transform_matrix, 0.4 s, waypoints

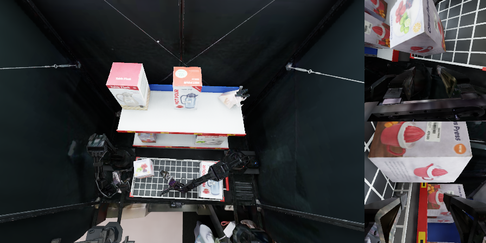R -96 141 127, 56 83 -4, 3 2 100, 55. L -132 370 145, 56 -47 -68, -81 -17 -56, 55. Camera -216 -6 1286, 41 -1 -91, 2 -100 2
right matrix: -0.828 0.031 0.559 -0.096 0.560 0.024 0.828 0.141 0.012 0.999 -0.037 0.127; gripper: 0.055
left matrix: -0.151 -0.811 0.565 -0.132 -0.866 -0.168 -0.472 0.370 0.477 -0.560 -0.677 0.145; gripper: 0.055

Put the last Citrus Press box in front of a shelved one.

right matrix: -0.829 0.033 0.558 -0.095 0.558 0.018 0.829 0.163 0.017 0.999 -0.034 0.129
left matrix: -0.152 -0.811 0.565 -0.127 -0.866 -0.167 -0.472 0.350 0.477 -0.560 -0.677 0.144
